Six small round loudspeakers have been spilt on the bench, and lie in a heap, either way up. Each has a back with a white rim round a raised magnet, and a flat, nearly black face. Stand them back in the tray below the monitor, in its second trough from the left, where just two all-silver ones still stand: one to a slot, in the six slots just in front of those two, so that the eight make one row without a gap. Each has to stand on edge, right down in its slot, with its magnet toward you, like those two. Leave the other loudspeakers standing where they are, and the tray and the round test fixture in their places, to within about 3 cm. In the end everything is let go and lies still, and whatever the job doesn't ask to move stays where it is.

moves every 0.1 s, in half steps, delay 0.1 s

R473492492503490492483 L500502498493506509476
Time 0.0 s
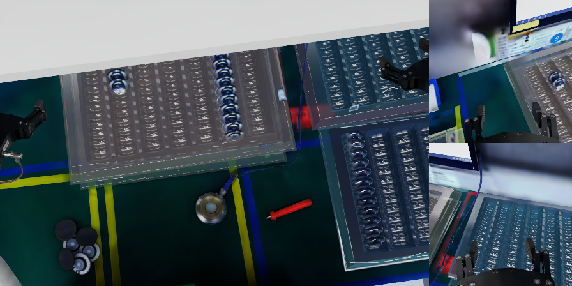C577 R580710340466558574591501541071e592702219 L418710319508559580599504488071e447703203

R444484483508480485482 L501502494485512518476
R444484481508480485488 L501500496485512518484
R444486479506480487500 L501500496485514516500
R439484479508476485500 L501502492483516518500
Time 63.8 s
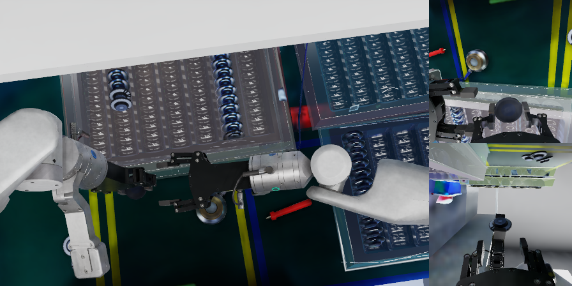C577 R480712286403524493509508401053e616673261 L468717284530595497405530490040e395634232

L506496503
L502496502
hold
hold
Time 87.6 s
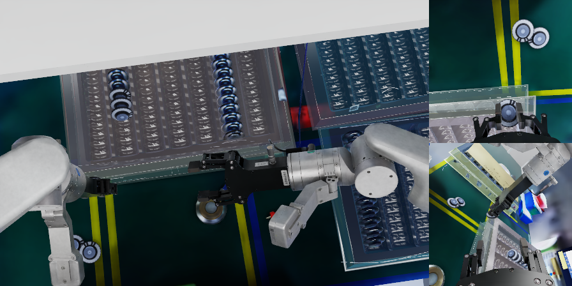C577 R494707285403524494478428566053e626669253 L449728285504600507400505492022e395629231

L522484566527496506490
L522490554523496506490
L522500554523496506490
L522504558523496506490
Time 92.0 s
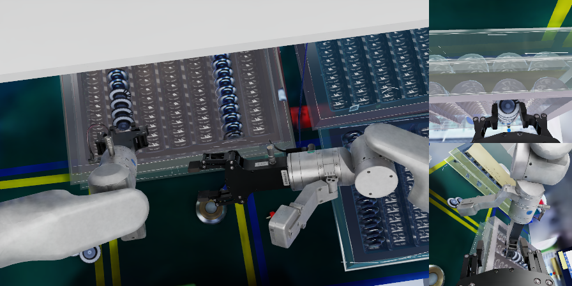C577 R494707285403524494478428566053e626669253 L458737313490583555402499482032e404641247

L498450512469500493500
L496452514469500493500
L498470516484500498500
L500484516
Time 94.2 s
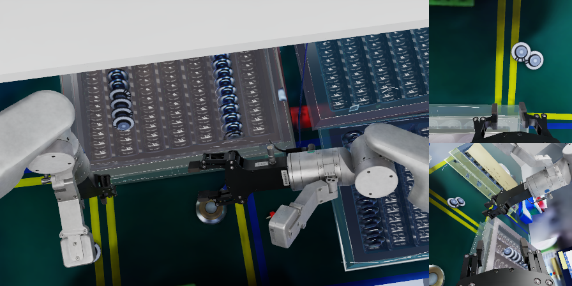C577 R494707285403524494478428566053e626669253 L446732278502596473403496478032e402630245

L484528461466496497500e530498545
L485528465468496497500e533496548
L484520475474498500500
L487516480480498501500
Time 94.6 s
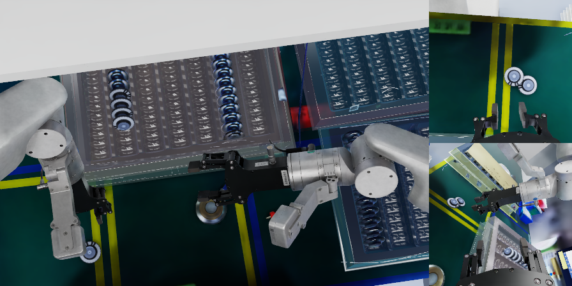C577 R494707285403524494478428566053e626669253 L444736271505589454403494476032e406630251

L492512487488498500500
L494510489490498499500
L496510487488498498500
L494510485488500500500
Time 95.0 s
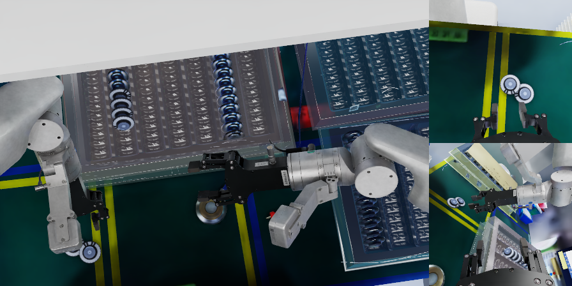C577 R494707285403524494478428566053e626669253 L443738268507584446403492476032e409632254

L494510487490500500500
L496508489490498499500
L496508487490498499500
L494510489492500501500
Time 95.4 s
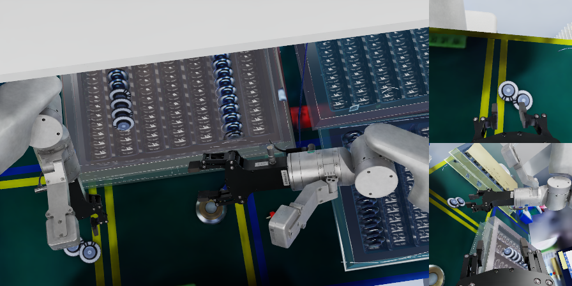C577 R494707285403524494478428566053e626669253 L442740266508579440403491476032e411634256

L495506493
L499502496
hold
hold
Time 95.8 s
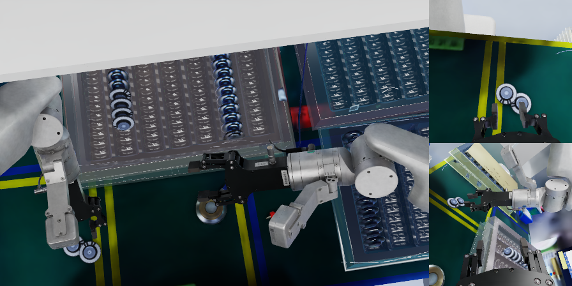C577 R494707285403524494478428566053e626669253 L442740265508578438403490476032e412635257

L500518486
L502530476
L504524476
L503520482
L502520484
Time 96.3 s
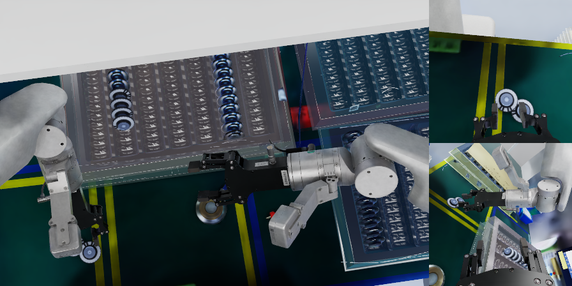C577 R494707285403524494478428566053e626669253 L442745261507578438403490476032e411638256

L502518484498500498500
L502512488
L501510490
L501510492
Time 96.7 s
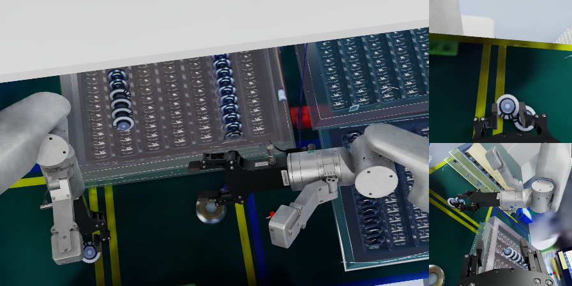C577 R494707285403524494478428566053e626669253 L442748259508577437403490476032e411640256

L501510490
L501510490
L501510490
L501508494
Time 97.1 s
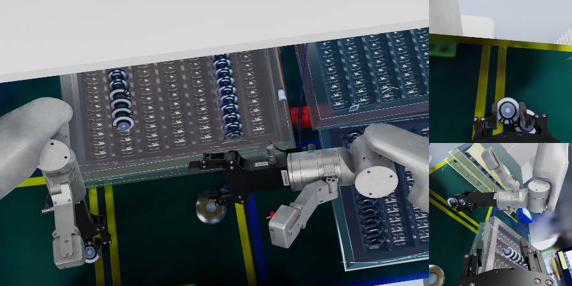C577 R494707285403524494478428566053e626669253 L442750258508577437403490476032e410641255

L501504496
hold
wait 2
L500502500500498500492
L500502500500498500492
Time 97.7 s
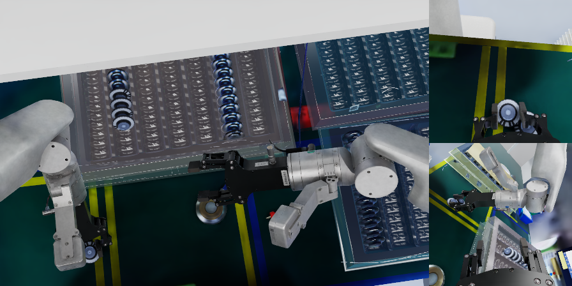C577 R494707285403524494478428566053e626669253 L442750257508577437403491476031e410642255

L500500500500500500484
L500500500500500500484
L500500500500500500486
L500500500500500500492
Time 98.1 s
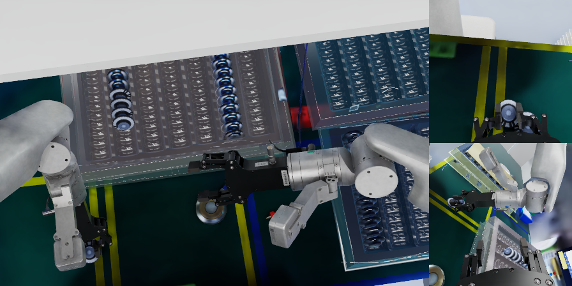C577 R494707285403524494478428566053e626669253 L442750257508577437403491476022e410642255

L500500500500500500492
L500500500500500500492
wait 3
L501474504502500500490
L503450507506500501490
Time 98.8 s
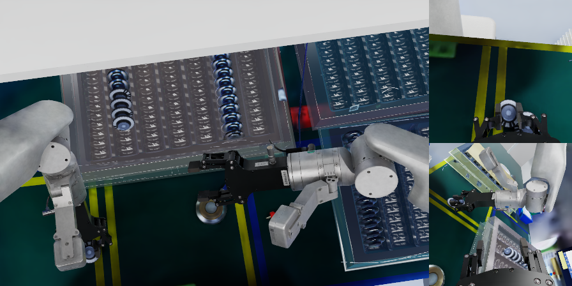C577 R494707285403524494478428566053e626669253 L443750257508577437403491476022e410641254

L503446519516502502490
L506452525522502503490
L511458536528504502490
L512464542534504503490
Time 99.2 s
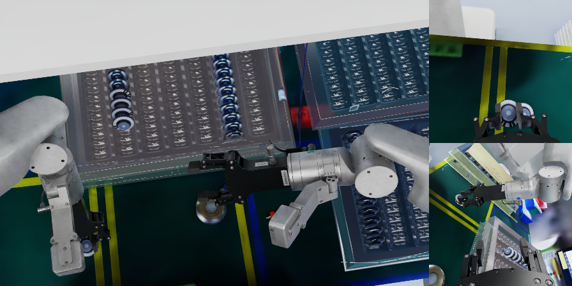C577 R494707285403524494478428566053e626669253 L443740261505584447403491476022e405633250

L516466543538504504490
L516466543538504504490
L516466543536504503490
L516466543536504503490
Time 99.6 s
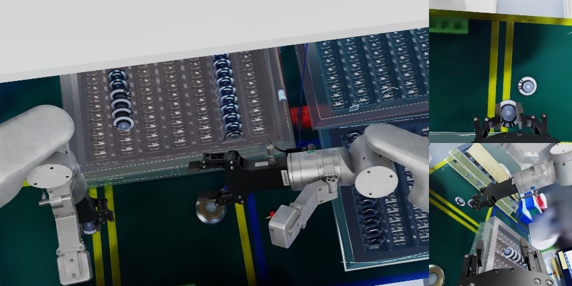C577 R494707285403524494478428566053e626669253 L446734270501596471403494477022e400628242

L516468543538504504490
L516468543538504504490
L517470545536504503490
L517472547536504503490
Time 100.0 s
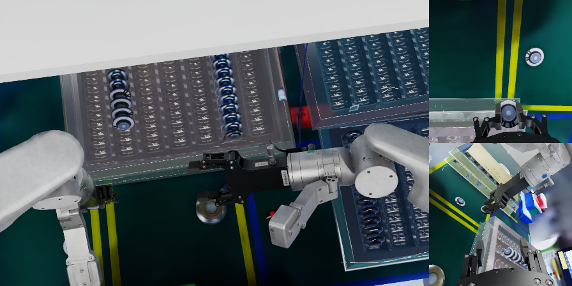C577 R494707285403524494478428566053e626669253 L448728279497600498403496478022e398626236

L520482556536504505490
L525490564536504505490
L519498537520504501490
L517504535516504500490
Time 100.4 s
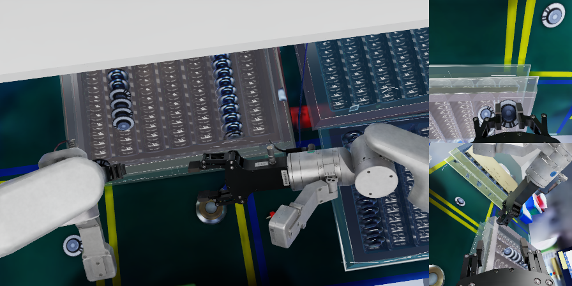C577 R494707285403524494478428566053e626669253 L452725291494597523402498479022e398626237

L518508553522502503490
L522510554522504503490
L514508528512502502490
L509506522508502501490
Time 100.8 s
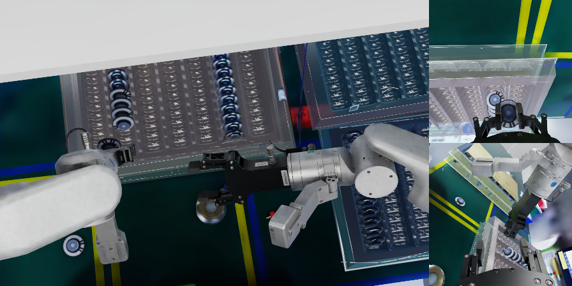C577 R494707285403524494478428566053e626669253 L455726301493593537402500481022e400627241

L510506530510502501490
L510506528510502501490
L509506522510502501490
L507504517508500501490
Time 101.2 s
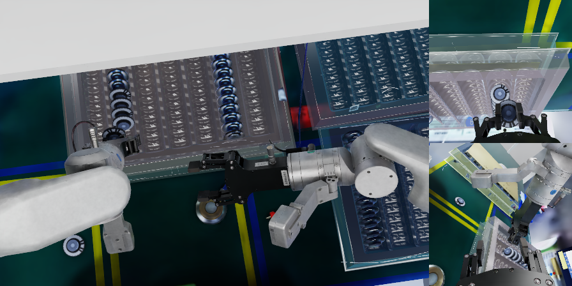C577 R494707285403524494478428566053e626669253 L457726306492590543402500482022e402628244

L506506513
L504504513504500503490
L504502513506502503490
L505504509
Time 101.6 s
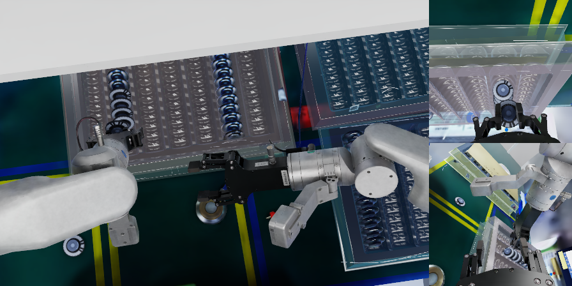C577 R494707285403524494478428566053e626669253 L458727309491588547402500482022e403629247

L503504509504500501490
L503504509
L502504502
hold
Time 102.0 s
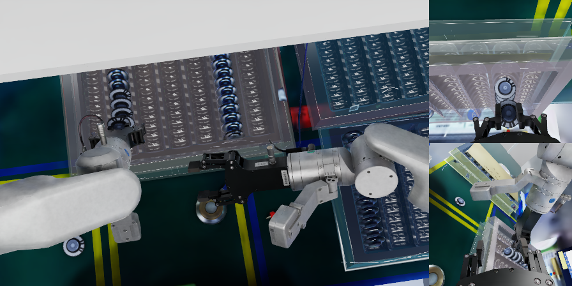C577 R494707285403524494478428566053e626669253 L458727311491587549402500482022e404630248

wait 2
L502516498506500501490
L503528496510500501490
L502534486506500501490
L504524488506500501490
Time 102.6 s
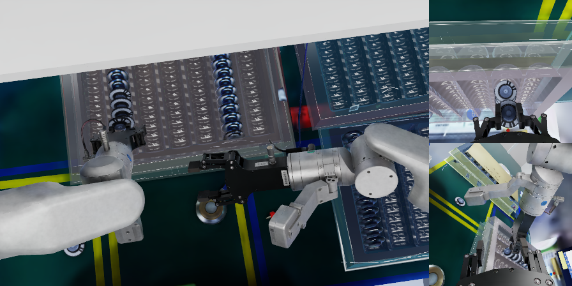C577 R494707285403524494478428566053e626669253 L458731311490583554402500481022e404632249

L503520492
L503518492502500500490
L501514496504500501490e499522496
L501514496e497522495
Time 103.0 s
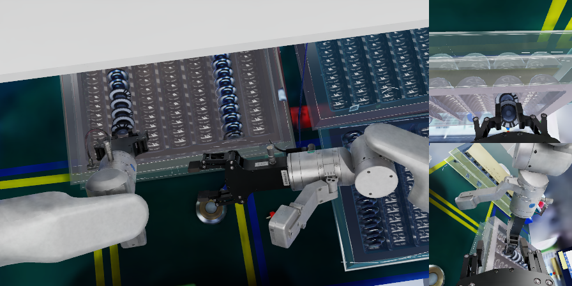C577 R494707285403524494478428566053e626669253 L459734310490582557402500482022e405635249

L499514496502500500490
L498512498
L499510496
L500504498
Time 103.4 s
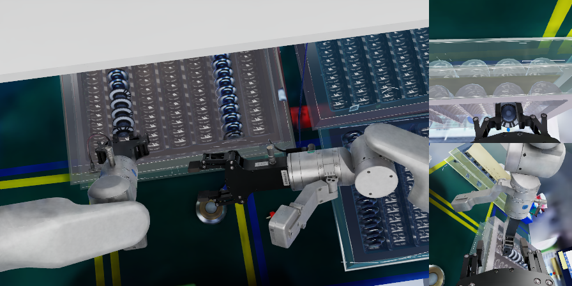C577 R494707285403524494478428566053e626669253 L459737310490581558402500482022e405638249

hold
hold
hold
L500500500502500500514
L500500500502500500511
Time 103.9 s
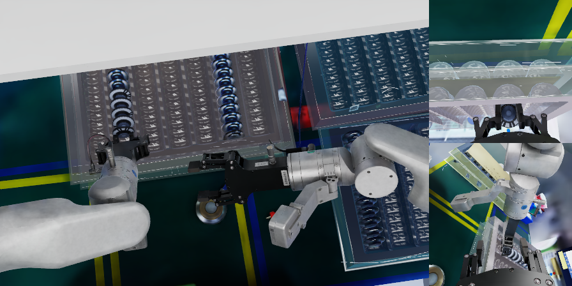C577 R494707285403524494478428566053e626669253 L459737310490581558402500482023e405638249

L500502498500500500507
hold
hold
hold
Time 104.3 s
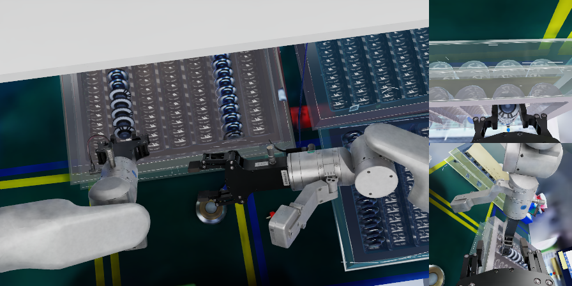C577 R494707285403524494478428566053e626669253 L459737310490581558402500482031e405637249

L500484498484500498500
L500468498468500495500
L498450512469500493500
L498450516469500493500
L496468516484500498500
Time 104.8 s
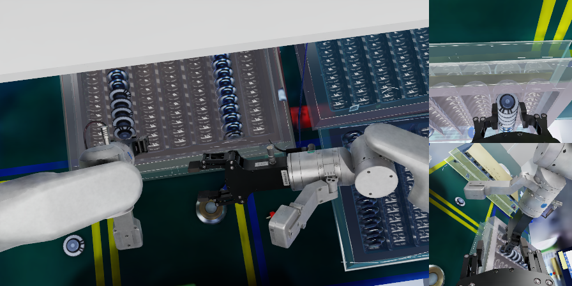C577 R494707285403524494478428566053e626669253 L459732307493593537402500483031e404633249

L497484518
L499498504
L497498504
L497498504
L497498504
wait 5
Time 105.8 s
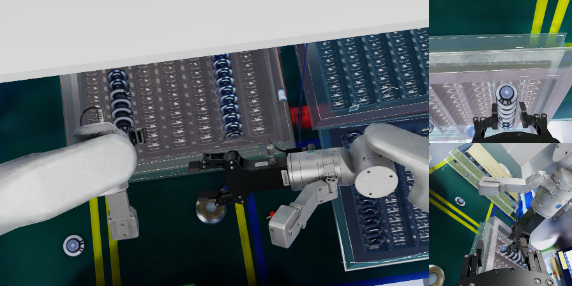C577 R494707285403524494478428566053e626669253 L459729309494594534402500483031e404630248

L484500475486500496500
L465500448475498494500
L462498454478496497500
L465500452476496496500
L462500444473498494500
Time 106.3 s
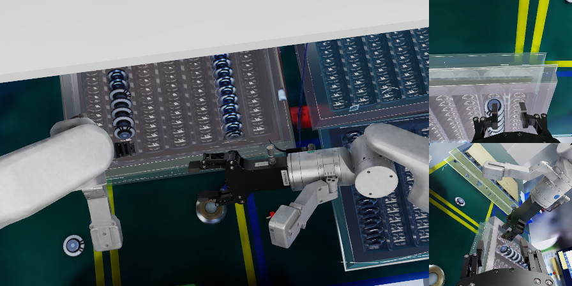C577 R494707285403524494478428566053e626669253 L453730298497599516402500482031e401628243

L462498454476498496500
L463502452474496496500
L462504444471496494500
L470504459478496497500
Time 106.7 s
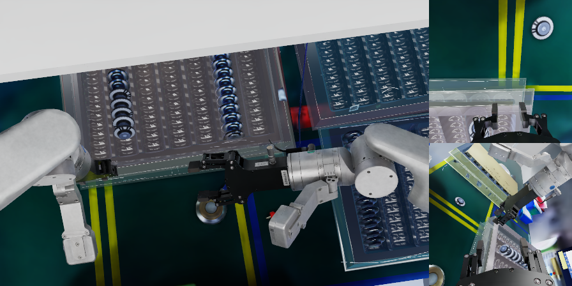C577 R494707285403524494478428566053e626669253 L446730288500600499402500481031e399627239

L473510466474496496500
L470516455465498493500
L468526457462496494500
L474532460462496494500
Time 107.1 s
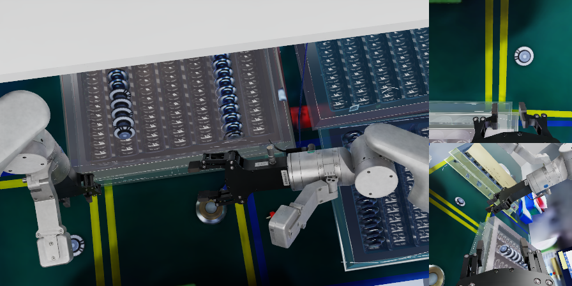C577 R494707285403524494478428566053e626669253 L440732279505597477402500479031e399628240

L487520478478498497500
L487518480480498497500
L488520474474498496500
L485522476476498498500
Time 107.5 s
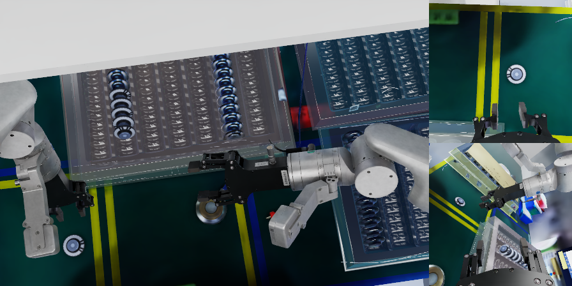C577 R494707285403524494478428566053e626669253 L437736274509591459403499477031e402630245

L492514487486500498500
L494512489488500498500
L496512485486500498500
L494512485488500498500
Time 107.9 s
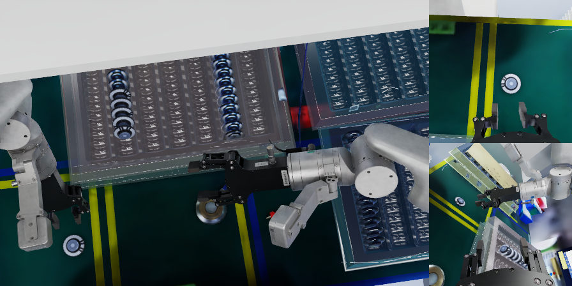C577 R494707285403524494478428566053e626669253 L434739271511585448403498477031e406632251

L494510487490498499500
L496508489490498499500
L496510489490500499500
L496510489490500499500
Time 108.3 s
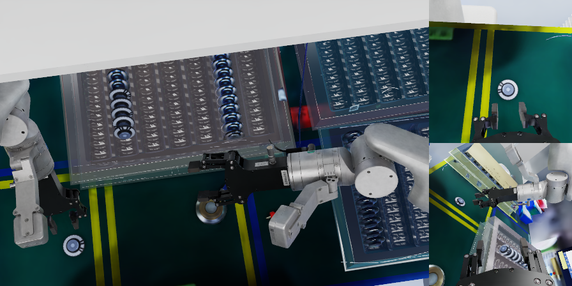C577 R494707285403524494478428566053e626669253 L433740269512581443403498476031e408634253

L498508490492500499500
L499504494
L503502496
hold
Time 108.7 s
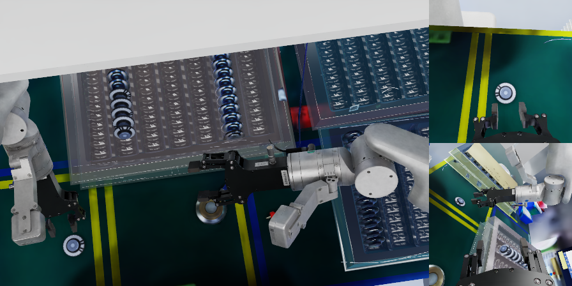C577 R494707285403524494478428566053e626669253 L433741268513579440403498476031e409636254

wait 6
L502516488
L503528478
L505522479
L506518485
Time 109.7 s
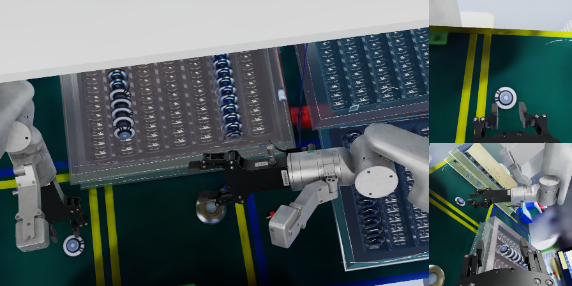C577 R494707285403524494478428566053e626669253 L433744265512579440403497477031e409638254

L506518487
L504518484
L503512490
L503508492
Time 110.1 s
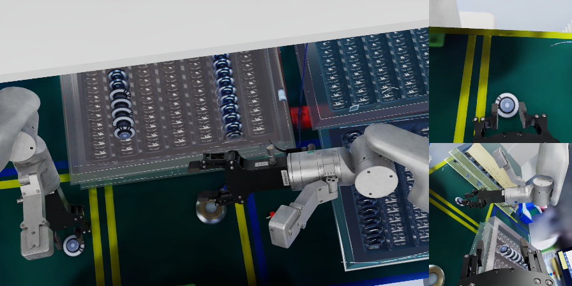C577 R494707285403524494478428566053e626669253 L434748263512579440403497477031e408640253

L503508492
L503510492
L503510492
L501510492
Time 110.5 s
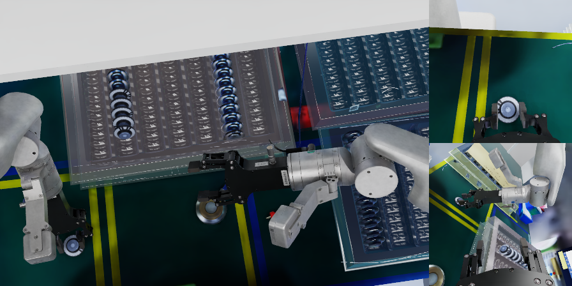C577 R494707285403524494478428566053e626669253 L434750261512579440403497477031e408641252

L501506494
hold
hold
hold
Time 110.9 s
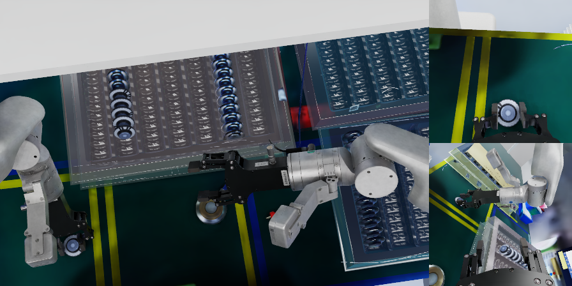C577 R494707285403524494478428566053e626669253 L434751260512579440403497477031e407642252

hold
L502500500500500498492
L500500500500500498492
L500500500500500500484
L500500502500500500484
L500500502500500500486
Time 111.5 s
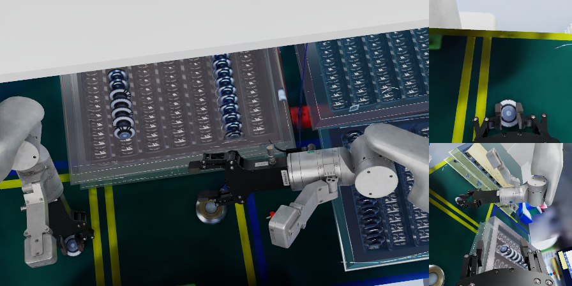C577 R494707285403524494478428566053e626669253 L434751260513579440403498476022e407642251

L500500500500500500492
L500500500500500500492
L500500500500500500492
hold
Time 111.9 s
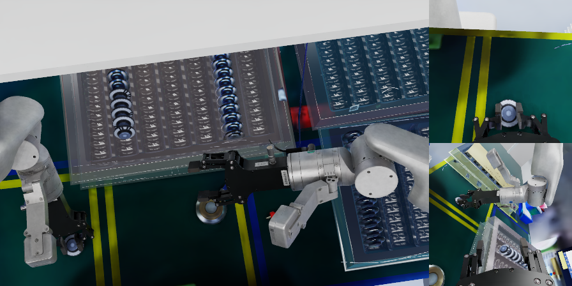C577 R494707285403524494478428566053e626669253 L434751260513579440403498476022e407642251

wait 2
L502474502502500500490
L503450505506500501490
L505446519516500502490
L509452524522502503490
L514458530528502504490
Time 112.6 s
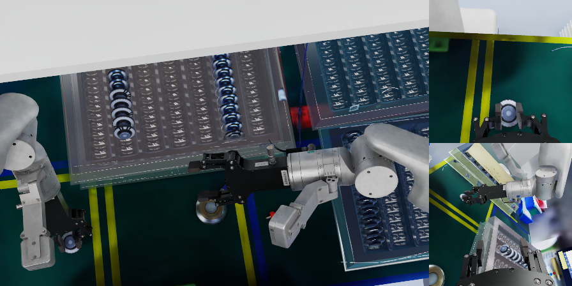C577 R494707285403524494478428566053e626669253 L435743262512583445403498477022e404635247

L519462537534502505490
L522464540536502505490
L524466540536502505490
L522466540538502506490
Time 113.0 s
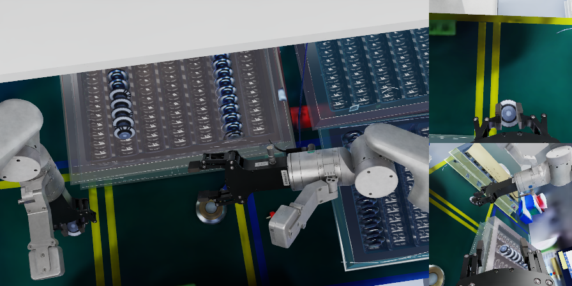C577 R494707285403524494478428566053e626669253 L439736269506594466403498478022e398630239

L522466540538502506490
L523466538536502505490
L523466538536504505490
L524468540538504506490
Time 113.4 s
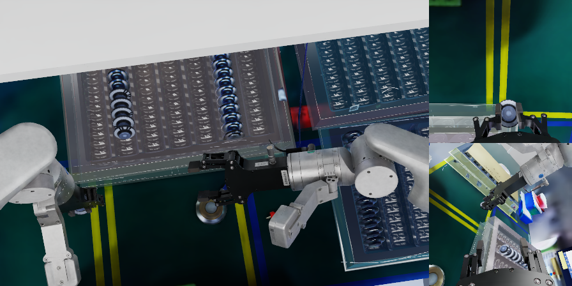C577 R494707285403524494478428566053e626669253 L443730277501600492402499479022e395628232

L526472542538502506490
L533482551536502505490
L535490560536504505490
L540500559532504505490
